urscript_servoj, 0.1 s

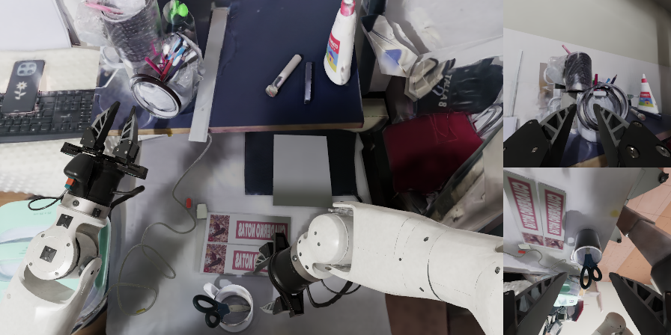R joints 56 -72 -69 -122 -92 6 -31, 286 -15 199, -12 49 -86, -97 -22 1, 70. L joints 86 -43 -90 -123 -51 10 8, 524 221 424, 92 -30 26, -31 -95 0, 27. Camera 102 -8 1051, 46 1 -89, 3 -100 0
servoj([0.9752, -1.2596, -1.2041, -2.1215, -1.6047, 0.1084, -0.5489]) # right
rq_move(40) # right
servoj([1.4925, -0.7549, -1.5666, -2.1526, -0.8836, 0.1820, 0.1412]) # left
rq_move(170) # left

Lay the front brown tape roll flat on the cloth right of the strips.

servoj([1.1337, -1.1221, -1.4089, -2.1063, -1.7579, 0.1320, -0.6565]) # right
rq_move(39) # right
rq_move(168) # left
